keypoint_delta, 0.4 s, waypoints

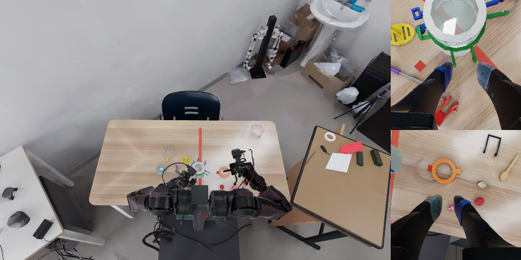R 220 1154 449, -9 91 41, 97 0 22, 14. L -13 1257 426, 44 76 47, 73 1 -69, 30. Camera 1337, 0 86 51, 100 0 0

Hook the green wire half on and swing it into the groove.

R500500500496500499505500501 L515498498466502528507503484
